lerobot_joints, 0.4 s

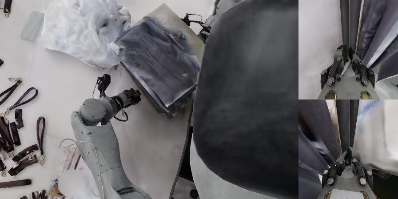R joints -70 12 4 -112 42 -29 5, 175 -337 52, 44 59 -68, -39 -56 -73, 0. L joints 30 -91 -15 -48 -10 -5 -69, 320 -137 54, -44 -60 -67, -39 -54 74, 0. Camera 217 62 944, 6 -21 -98, -96 -27 0
{"right_j1.pos": -69.7, "right_j2.pos": 12.3, "right_j3.pos": 3.7, "right_j4.pos": -112.3, "right_j5.pos": 41.9, "right_j6.pos": -29.2, "right_j7.pos": 5.4, "right_grip.pos": 0, "left_j1.pos": 30.3, "left_j2.pos": -91.0, "left_j3.pos": -15.0, "left_j4.pos": -48.0, "left_j5.pos": -10.4, "left_j6.pos": -5.4, "left_j7.pos": -69.2, "left_grip.pos": 0}

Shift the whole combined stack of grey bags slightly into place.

{"right_j1.pos": -71.1, "right_j2.pos": 8.1, "right_j3.pos": 1.4, "right_j4.pos": -111.8, "right_j5.pos": 38.6, "right_j6.pos": -29.1, "right_j7.pos": -0.3, "right_grip.pos": 0, "left_j1.pos": 32.8, "left_j2.pos": -89.9, "left_j3.pos": -13.7, "left_j4.pos": -49.0, "left_j5.pos": -9.2, "left_j6.pos": -7.1, "left_j7.pos": -67.5, "left_grip.pos": 0}
